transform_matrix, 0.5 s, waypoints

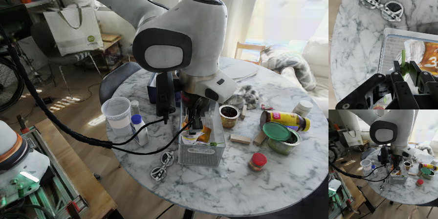R 440 -389 169, -1 1 -100, 71 70 0, 21. Camera 154 -572 571, 50 53 -69, 69 -72 -5
matrix: -0.700 0.714 -0.009 0.440 0.714 0.700 0.007 -0.389 0.011 -0.002 -1.000 0.169; gripper: 0.021

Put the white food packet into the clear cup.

matrix: -0.624 0.781 -0.037 0.435 0.781 0.624 -0.008 -0.357 0.017 -0.034 -0.999 0.296; gripper: 0.000
